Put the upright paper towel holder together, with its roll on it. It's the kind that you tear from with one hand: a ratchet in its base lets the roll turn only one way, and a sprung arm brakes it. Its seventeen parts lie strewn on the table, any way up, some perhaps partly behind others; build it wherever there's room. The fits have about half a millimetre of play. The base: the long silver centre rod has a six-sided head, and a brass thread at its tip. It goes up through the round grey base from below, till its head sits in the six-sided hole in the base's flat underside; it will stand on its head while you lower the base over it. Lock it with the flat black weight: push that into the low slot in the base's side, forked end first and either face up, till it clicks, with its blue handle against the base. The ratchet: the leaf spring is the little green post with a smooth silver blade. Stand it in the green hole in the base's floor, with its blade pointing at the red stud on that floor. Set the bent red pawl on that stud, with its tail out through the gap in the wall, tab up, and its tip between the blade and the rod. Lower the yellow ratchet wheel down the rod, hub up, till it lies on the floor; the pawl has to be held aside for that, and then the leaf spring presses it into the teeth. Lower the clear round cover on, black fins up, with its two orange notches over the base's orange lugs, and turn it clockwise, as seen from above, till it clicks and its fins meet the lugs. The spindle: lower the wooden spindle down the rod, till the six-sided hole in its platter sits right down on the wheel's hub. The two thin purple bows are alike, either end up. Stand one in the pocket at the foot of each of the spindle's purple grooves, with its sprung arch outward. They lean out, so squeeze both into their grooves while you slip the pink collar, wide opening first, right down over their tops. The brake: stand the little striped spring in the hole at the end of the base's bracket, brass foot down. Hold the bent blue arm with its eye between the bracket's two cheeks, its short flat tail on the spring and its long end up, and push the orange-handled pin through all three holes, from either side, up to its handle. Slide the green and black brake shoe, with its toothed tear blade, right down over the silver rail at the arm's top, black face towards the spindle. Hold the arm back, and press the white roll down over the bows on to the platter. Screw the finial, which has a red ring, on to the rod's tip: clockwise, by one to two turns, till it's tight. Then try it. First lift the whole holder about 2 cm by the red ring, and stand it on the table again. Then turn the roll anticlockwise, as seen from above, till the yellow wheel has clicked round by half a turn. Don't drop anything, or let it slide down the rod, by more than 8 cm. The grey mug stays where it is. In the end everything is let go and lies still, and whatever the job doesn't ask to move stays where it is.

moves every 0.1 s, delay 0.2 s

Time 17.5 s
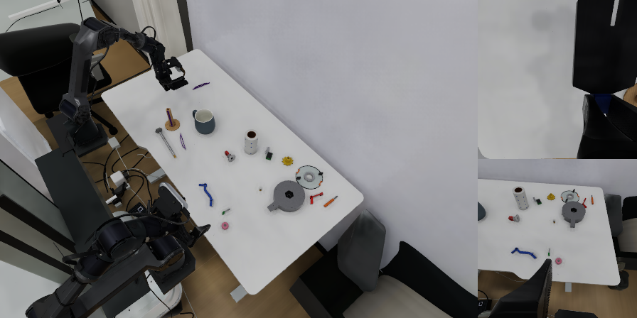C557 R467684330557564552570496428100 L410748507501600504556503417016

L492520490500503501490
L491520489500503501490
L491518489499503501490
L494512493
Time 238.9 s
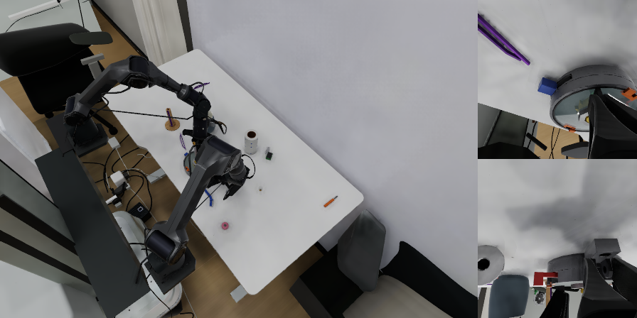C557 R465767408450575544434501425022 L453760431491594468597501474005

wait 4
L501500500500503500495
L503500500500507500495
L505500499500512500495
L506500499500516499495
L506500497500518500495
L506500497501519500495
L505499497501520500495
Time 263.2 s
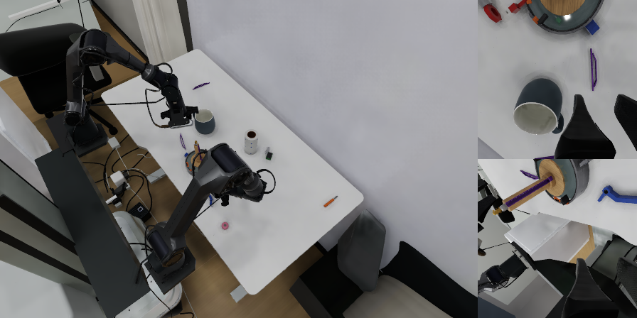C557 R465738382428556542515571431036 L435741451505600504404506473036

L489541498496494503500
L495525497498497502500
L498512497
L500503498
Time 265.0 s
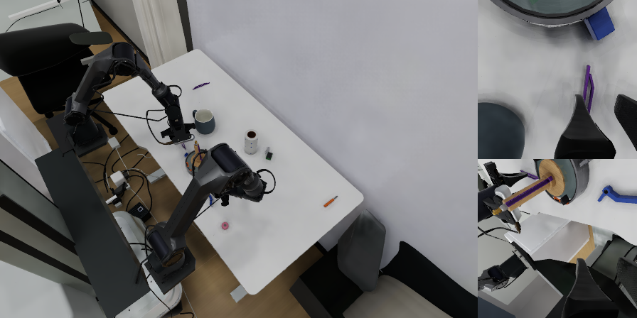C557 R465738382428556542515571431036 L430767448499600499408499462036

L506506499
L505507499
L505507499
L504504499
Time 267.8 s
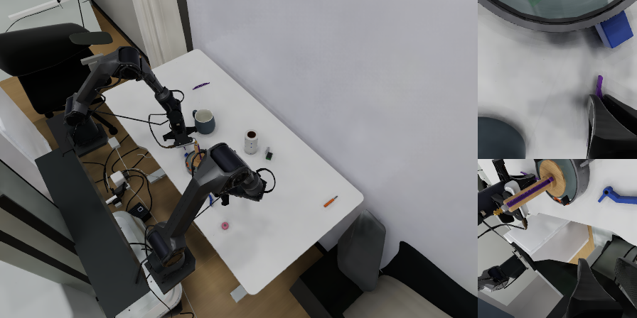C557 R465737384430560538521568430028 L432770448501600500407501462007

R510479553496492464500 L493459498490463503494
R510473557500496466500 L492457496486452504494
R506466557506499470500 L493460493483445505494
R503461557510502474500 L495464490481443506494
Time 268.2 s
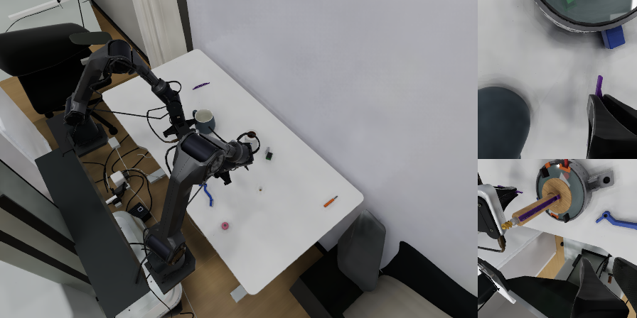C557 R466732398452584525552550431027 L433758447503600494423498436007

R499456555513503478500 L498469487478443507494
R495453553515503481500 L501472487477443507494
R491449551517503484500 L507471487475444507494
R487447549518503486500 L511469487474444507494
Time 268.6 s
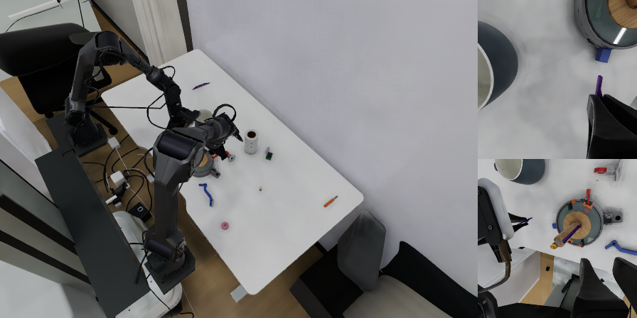C557 R464720414473590533563543435027 L433749444506597476476479405007

R484445546519503488500 L516465489472445507494
R483444543519503490500 L520461490471446507494
R485449536518503493500 L524457493468448506494
R486455530516503495500 L527453496467449505494
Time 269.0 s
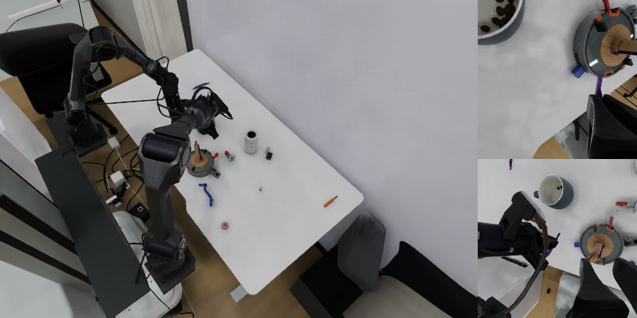C557 R459705427485586548568544442027 L438740440519589459535455418007

R492469521511502496500 L531448501464451504494
R497480515508501497500 L532445505463452504494
R500487511506501498500 L533440509461454502494
R501489509505501499500 L533437513460456501494
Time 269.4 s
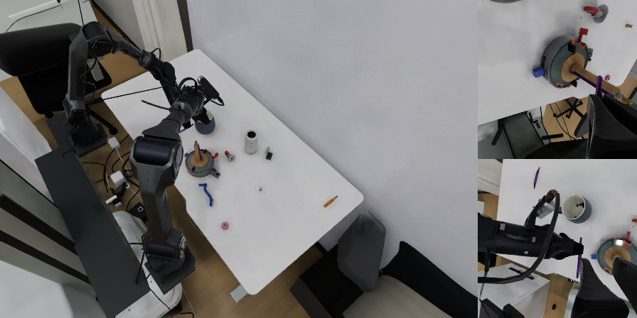C557 R455697432489582556569547445027 L447727441540574446573438469007

R502490509505501499500 L528441515464464499494
R502490509505501499500 L523447515469471498494
R501491508504501499500 L514463510480483497494
R501493505 L508476505489491497494
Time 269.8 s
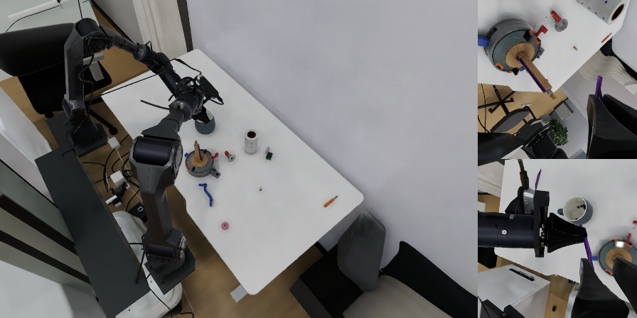C557 R455696433490581558569548445027 L456712445563555445576441527007

R500496502 L504484501495497496494
R500499501 L502487500498499497494
L501488500498500497494
L501488500498500497494
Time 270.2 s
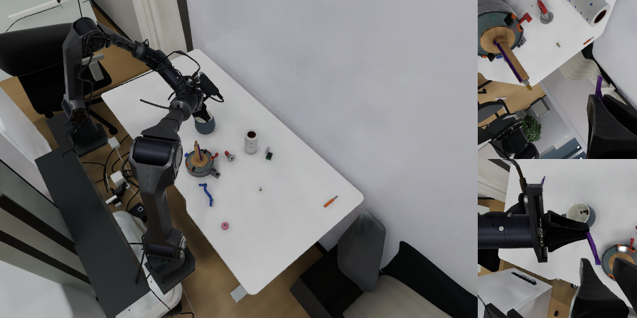C557 R455694434491580560569549446027 L458709447567551446573443537007

L501490500499500497494
L501493501
L500496501
hold
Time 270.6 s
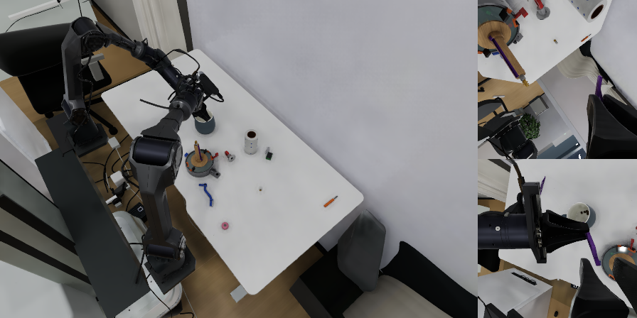C557 R455694434491579560569549446027 L458706446568549445572442538007

hold
hold
hold
R503505506499499499500
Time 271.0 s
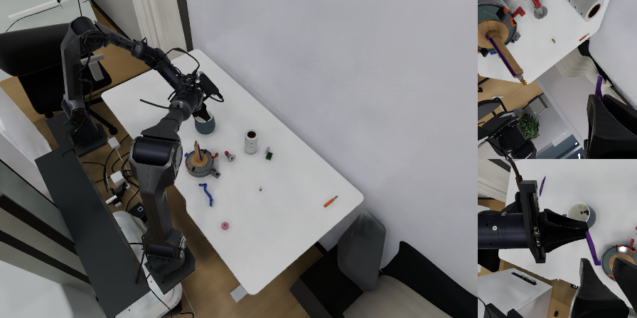C557 R455694434491579560569549446027 L458706447569548446571441538007

R506509512
R505510510
R503513509498498499500
R502513508498497499500
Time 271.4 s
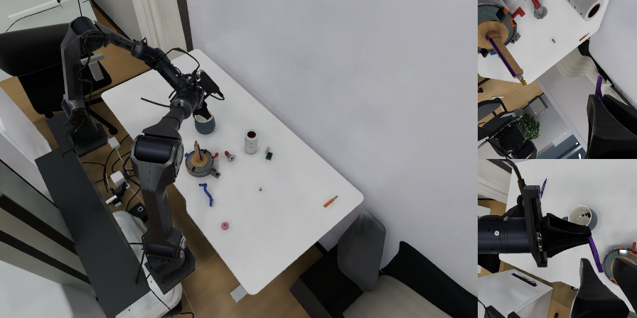C557 R456695438491579560569549447027 L458706447569548446571441538007

R502512509499498499500
R501512507
R501510506499499499500
R501509506
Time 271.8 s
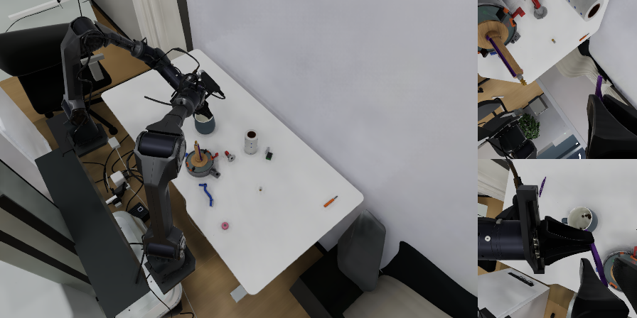C557 R456698440491580559571547448027 L458706447569548446571441538007

R500508506
R500509506
R500508505
R500506503
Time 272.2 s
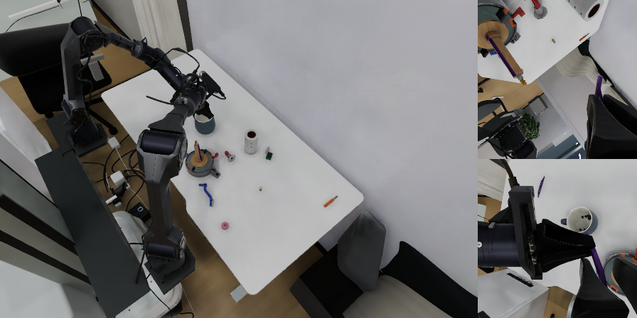C557 R457700442491580559571547447027 L458706447569548446571441538007

R500504501
R500502500
R500502500
R500502500
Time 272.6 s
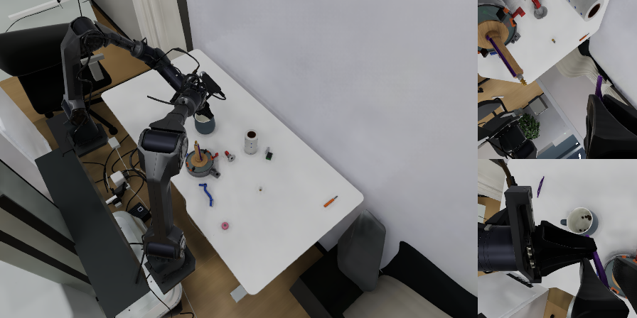C557 R457701443491580559571547447027 L458706447569548446571441538007

R500502500
R499502500
hold
R500501500500500501472
R500501500500500501472
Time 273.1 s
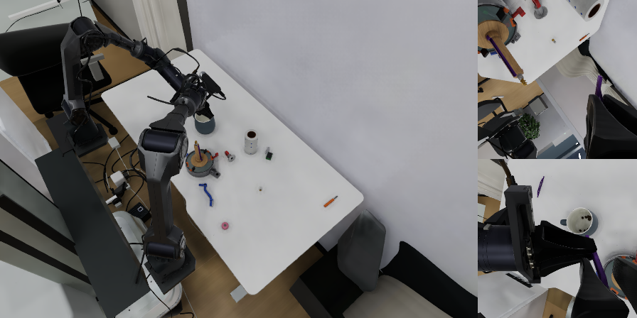C557 R457702443491580559572546448027 L458706447569548446571441538007

R500501500500500500486
hold
hold
hold
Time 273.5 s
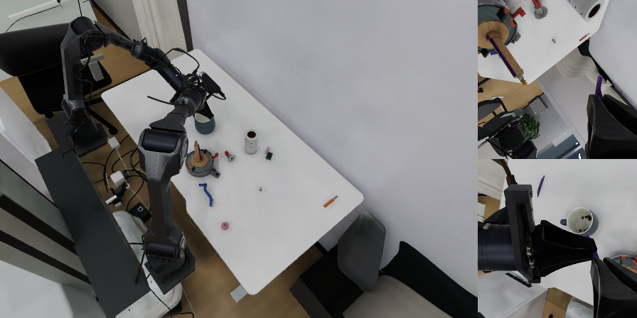C557 R457702443491580559572546448004 L458706447569548446571441538007

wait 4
L501500500500500500514
L501500500500500500514
L500500500500500500511
R499501498
R499501498
R499501498
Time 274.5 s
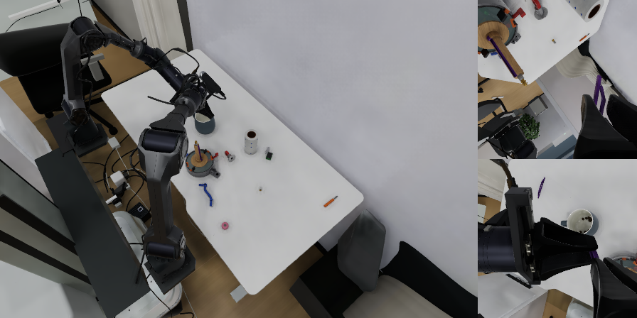C557 R457702443491580560572546448004 L458706447569548446571441538020

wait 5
R510502492498503501497 L496497503
R521505485496506503497 L492495507
R525516476492514510497 L485492509501502500500
R528525471489521516497 L479491511502504500500
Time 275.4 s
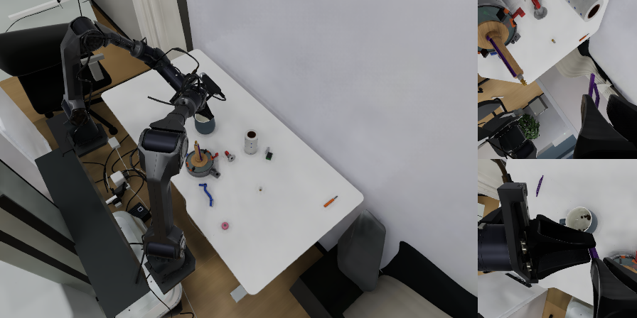C557 R458703441491581558571546446004 L458705448569548446571441539020

R518537472486530526497 L478502497507513497500
R509544474484536532497 L480512484511522495500
R501550475483540536497 L484528466517534490500
R497552475481542537497 L487540453520543487500
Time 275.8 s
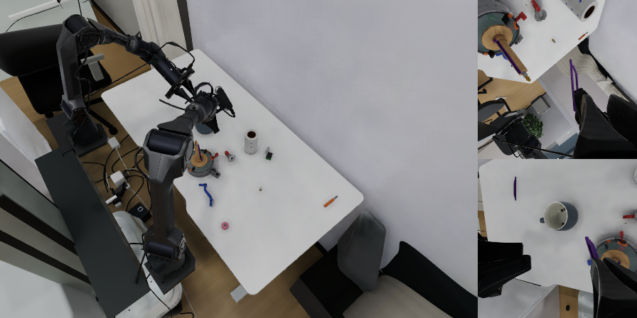C557 R465713432487586549541549423004 L452703450566549443571436529020

R496549475481543537497 L486547446520548483500
R495545476480543536497 L484548445519550481500
R495541477480544535497 L480547447516551479500
R495538478480544534497 L477546449513551478500
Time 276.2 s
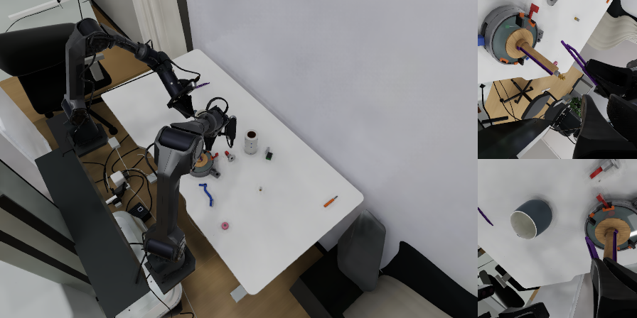C557 R464729424474588540481536408004 L448715434544553427562424481020

R496531481482538529497 L476539457509545480500
R496525485485532524497 L477533464507539483500
R498515491491519515497 L484521479504524490500
R498507495495510508497 L491512489502513495500
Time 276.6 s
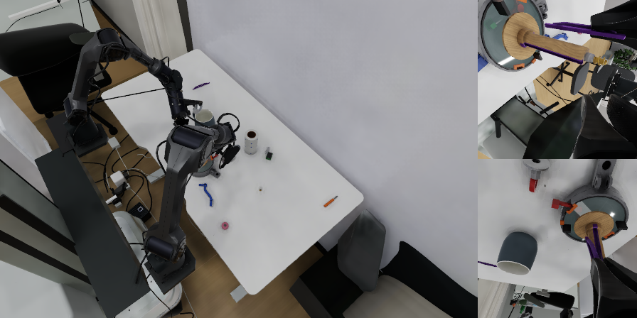C557 R462739418463586536436505423004 L442727420517556419526418449020

R499503497498504504497 L495507496500506499500
R499502497498502503497 L496505498500504500500
R500502497 L496505497500503500500
R500502497 L496505497500503501500
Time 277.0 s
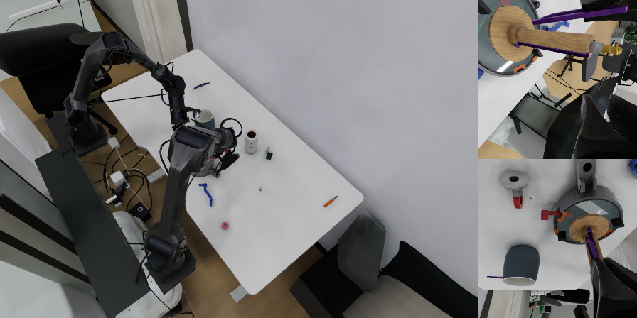C557 R462741417462585536430499428004 L440729418512557418517418446020

R500501498 L496504497
L497503498
hold
hold
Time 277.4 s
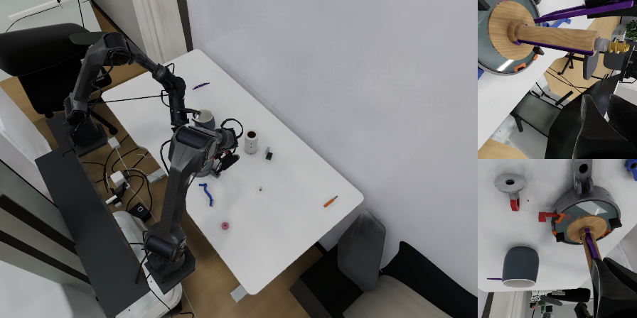C557 R462741417460585535430497429004 L439730417510557418517418445020

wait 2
R498500501500499499497
R496501502500498499497
R494502503501497499497
R493502504501496499497
R492502504501495499497
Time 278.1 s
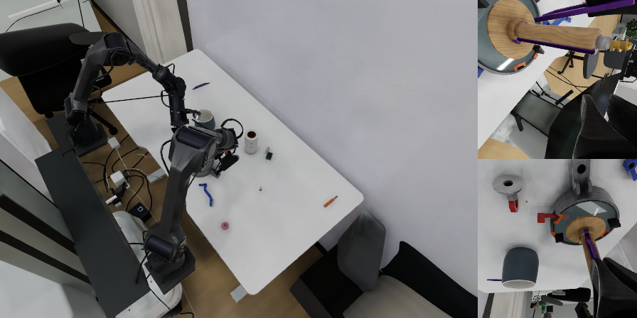C557 R462742416460585535430496429004 L439730417510557418516418445020

R493502503502494499497
R494501502502494498497
R495501501502495498497
R495500501501497499497
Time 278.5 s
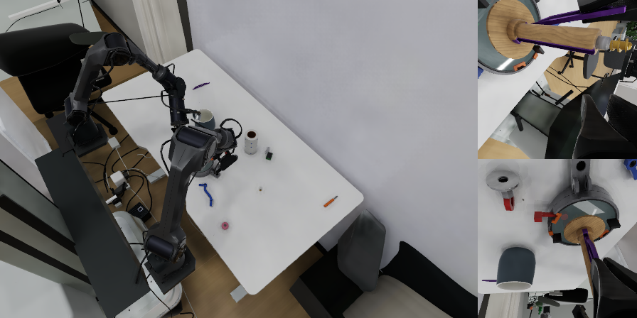C557 R460743417459585534432496427004 L439730417510557418516418445020

R496500501
R497500501
R497500501
R497500501
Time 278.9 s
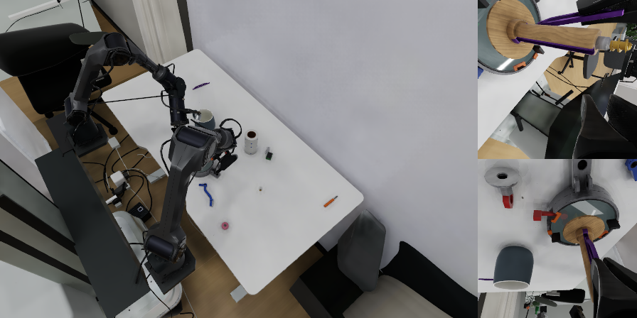C557 R460743417459585533433497426004 L439730417510557418516418445020

R497500501
R498500501
hold
hold
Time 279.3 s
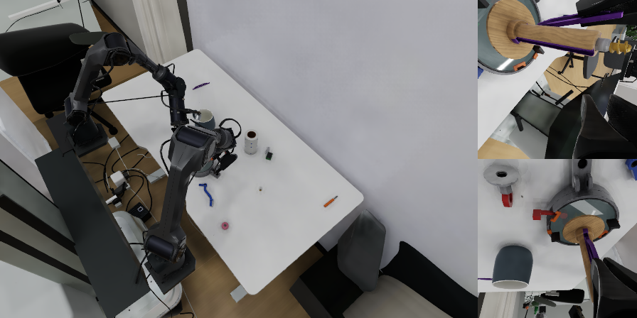C557 R459743417459585533434497425004 L439730417510557418516418445020

hold
R499500500501498499497
R499501500502497498497
R498503500502495497497
R498504500503494497497
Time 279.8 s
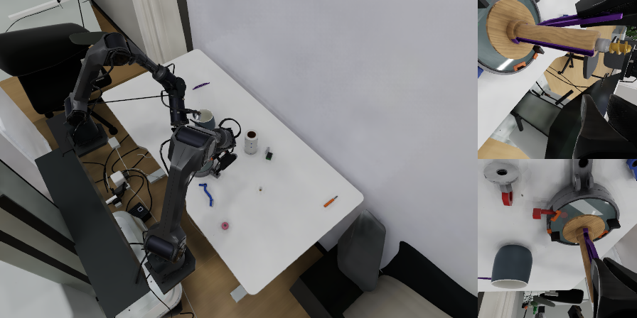C557 R459743417459585533435498424004 L439730417510557418516418445020

R499506500502495498497
R499509499502496498497
R500509500
R500508500
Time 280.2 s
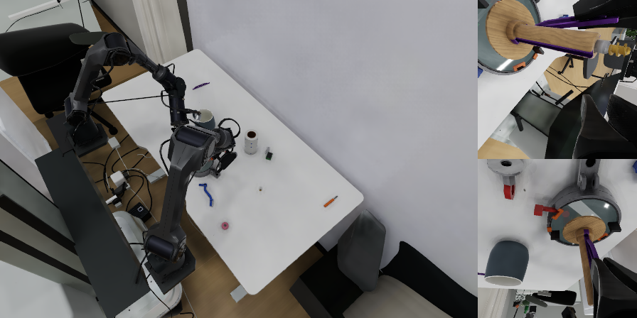C557 R459744417459585533440503420004 L439730417510557418516418445020

R500506500
R500503500
R500502500
hold
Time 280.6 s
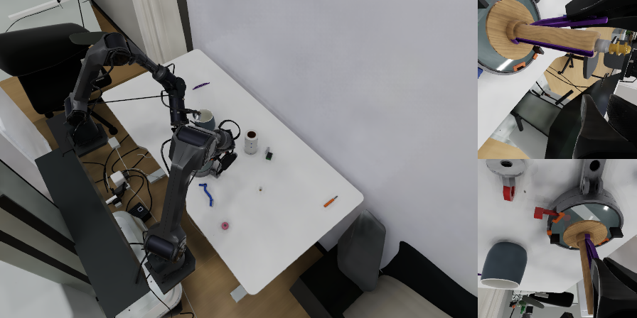C557 R459746417459585533442504419004 L439730417510557418516418445020

hold
R500501500500501500514
R500501499500501500512
R501501499500501500508
R503501499
R503501499
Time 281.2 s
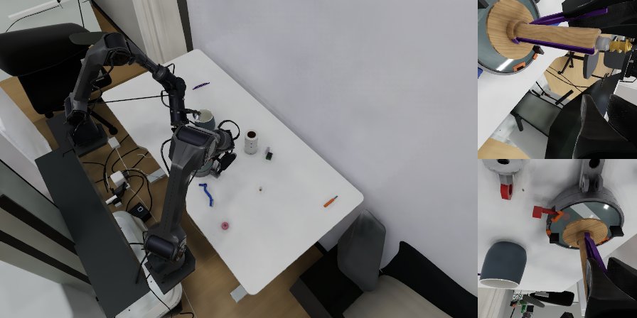C557 R458746417459585533441503419015 L439730417510557418516418445020

R503500499
hold
hold
hold
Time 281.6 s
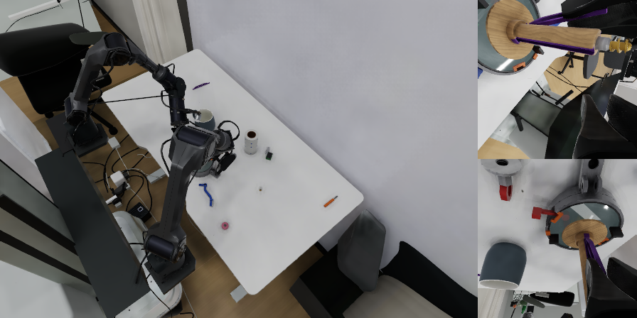C557 R458746417459585533441503419015 L439730417510557418516418445020

hold
R503494498 L506503513503498498515
R506489496 L512506525507496496515
R508482494 L517508536510494495508
R509477493 L520510544513493494500
R507475492 L520512547514492494500
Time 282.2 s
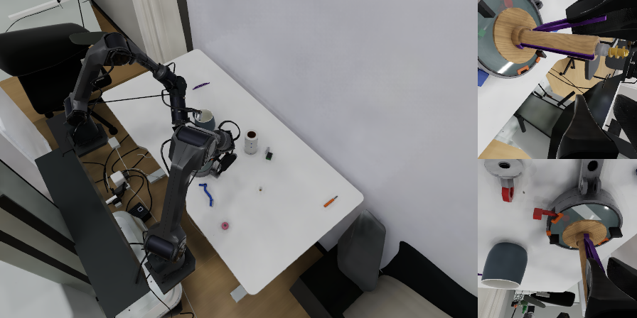C557 R460744416460585534440504420015 L441731421513559421515420442034

R504482493 L514509535510494496500
R503485493 L513508535510494496500
R503485493 L513508539511493496500
R503482493 L516508546513492495500
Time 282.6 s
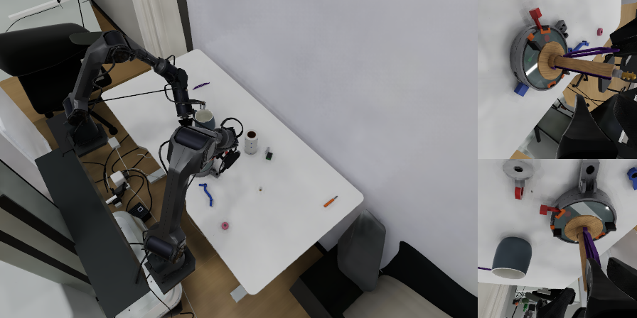C557 R462738415460585534441505420015 L446733433521567428514426435034

R502485495 L512507537510493496500
R500491496 L512506539511493496500
R499495497 L511505542511493496500
R499496498 L513505548513492495500
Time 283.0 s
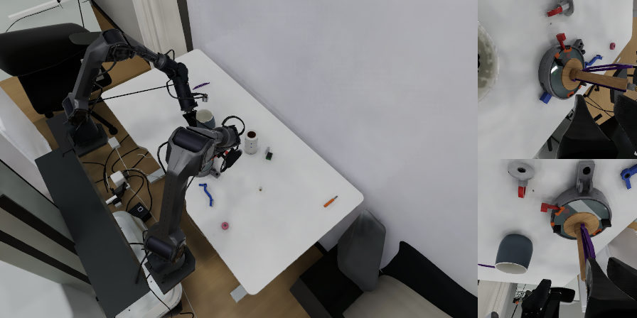C557 R464735414460585534441504420015 L450735444528572437515432428034

R499496498 L510504538510494496500
R499497498 L509503541511493496500
R499497499 L508502544512493496500
L509502550514492495500
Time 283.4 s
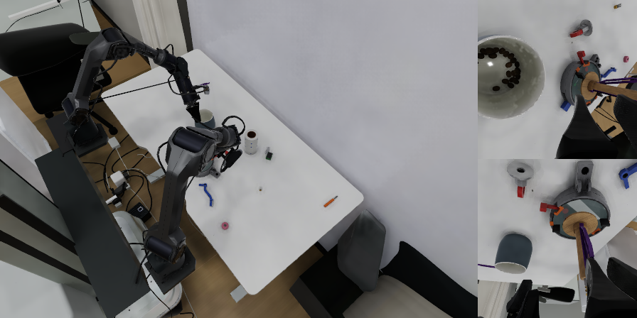C557 R463734413460585534441504420015 L453736455534577446517439423034

L508502540511494496500
L506504542511493497500
L505506545511493497500
L504507551513492497500
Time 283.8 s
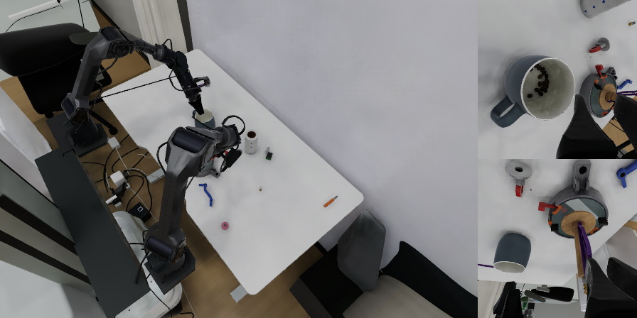C557 R463734413459585533441503419015 L455736467540581457519446418034

L503505539510493498500
L501508541510493498500
L500511544510492499500
L500514549512491499500
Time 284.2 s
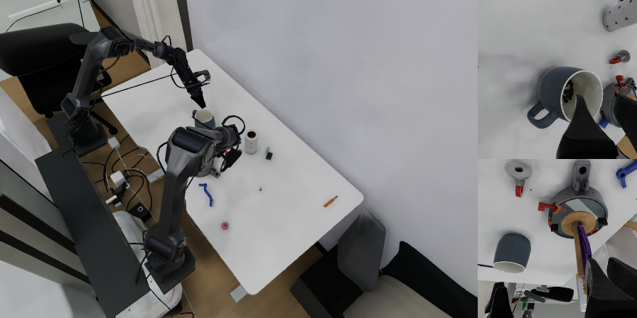C557 R463734413459585533441503419015 L456738478543584467523454414034

L499511540510493499500
L498511542510493499500
L496511545511492499500
L495513550512492499500
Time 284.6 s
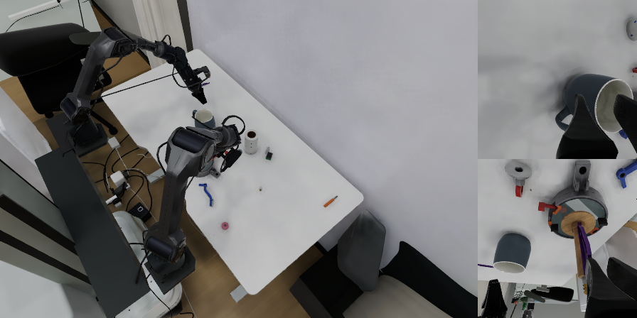C557 R463734413459585533441503419015 L456743488545586476528461412034

L496510541510493499500
L495509542511493499500
L493510545511493500500
L491511551513492500500
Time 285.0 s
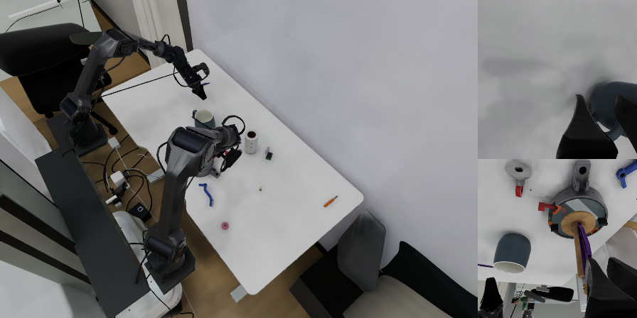C557 R463734413459585533441503419015 L454747499546588486534468412034

L493508540510493499500
L490508542511492499500
L490508545511492499500
L488509551513492500500
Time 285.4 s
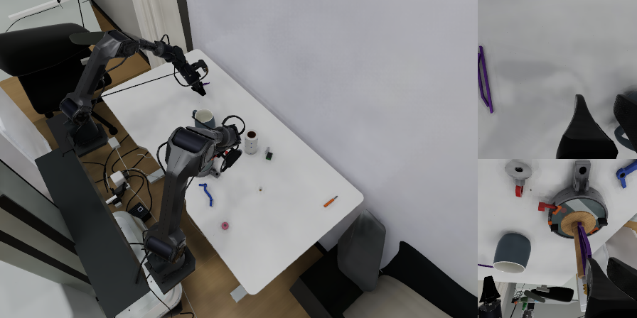C557 R463734413459585533441503419015 L452751510546589496539476411034

L490506541511494500500
L488505542511493500500
L488504541511493499500
L487505541511493499500
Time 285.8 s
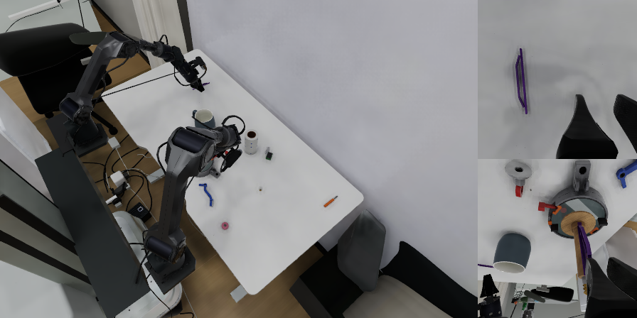C557 R463734413459585533441503419015 L448755521545589507544484411034

L488504537510494500500
L490501531508495500500
L492499527507496500500
L493499524507496499500
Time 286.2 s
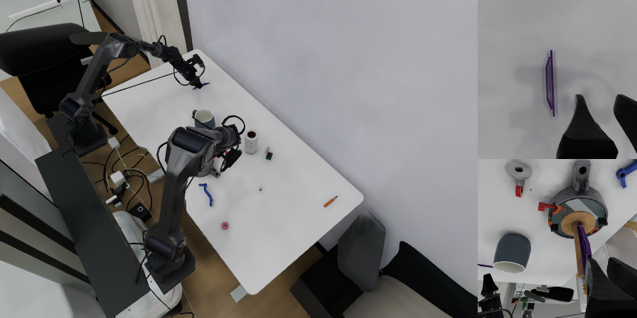C557 R463734413459585533441503419015 L445758530545588515547491412034

L493499522507496499500
L493499521506496499500
L494498520506496499500
L494497520506496499500
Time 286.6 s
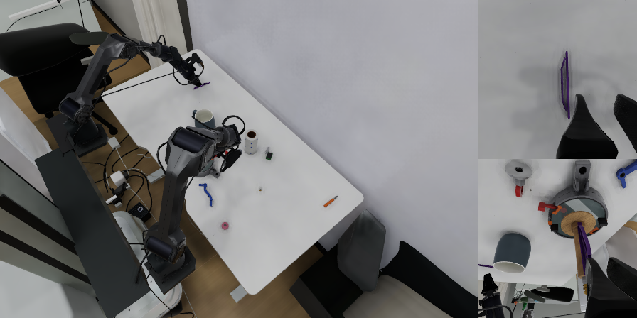C557 R463734413459585533441503419015 L444759533544588518549494413034

L494497520506496499500
L494497519506497499500
L495497516505497500500
L497496514504498500500
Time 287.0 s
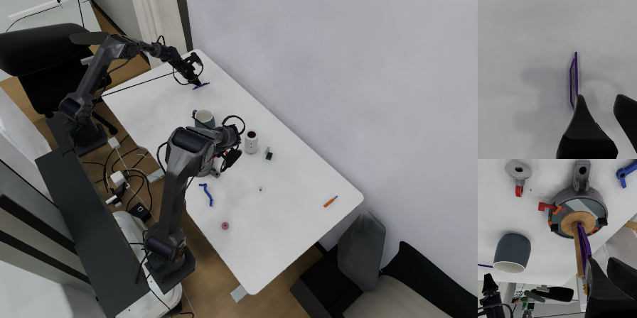C557 R463734413459585533441503419015 L443759536544587521551495414034

L498496512504498499500
L498495510503497499500
L497496509503497499500
L497496509503497499500
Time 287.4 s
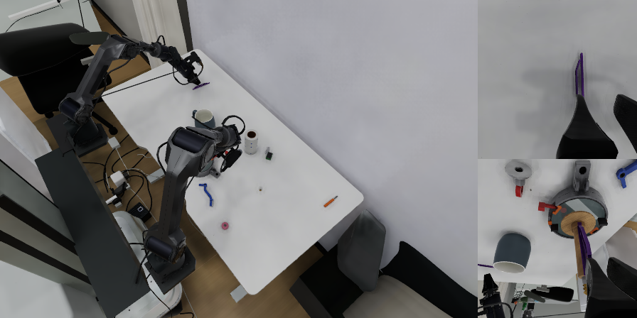C557 R463734413459585533441503419015 L443759537543587522551497414034

L498496508503498499500
L498497506
L499498503
hold
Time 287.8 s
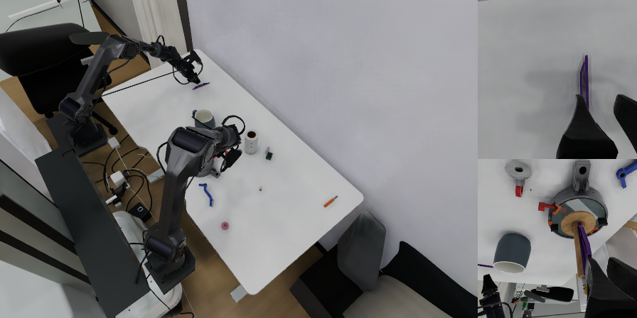C557 R463734413459585533441503419015 L442759539543586525552498415034

hold
hold
hold
hold
